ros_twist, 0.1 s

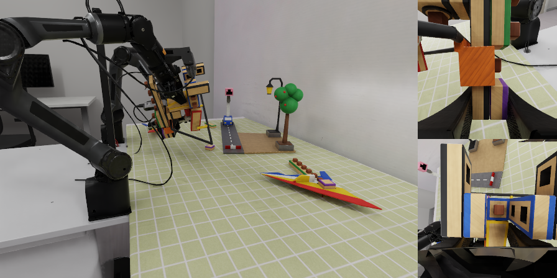R 208 -151 254, 57 46 -68, -6 -80 -59, 55. L 182 -53 103, -19 -90 -39, -95 27 -18, 31. Camera 32 -842 319, 35 89 -28, 93 -36 1

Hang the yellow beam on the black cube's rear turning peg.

right_twist: {linear: {x: 0.006, y: -0.009, z: -0.002}, angular: {x: 0.03, y: -0.01, z: -0.04}}
right_gripper: {position: 0.062}
left_twist: {linear: {x: -0.002, y: 0.003, z: -0.009}, angular: {x: -0.02, y: 0.02, z: -0.03}}
left_gripper: {position: 0.000}
